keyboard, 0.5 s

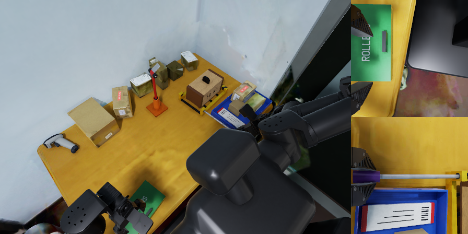R 339 946 539, -32 90 30, 69 1 72, 22. L -162 851 96, 6 100 -4, -60 1 -80, 80. Camera 1002, 0 83 56, 100 0 0

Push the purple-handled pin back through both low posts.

R> a43 w41 x22 L> x1
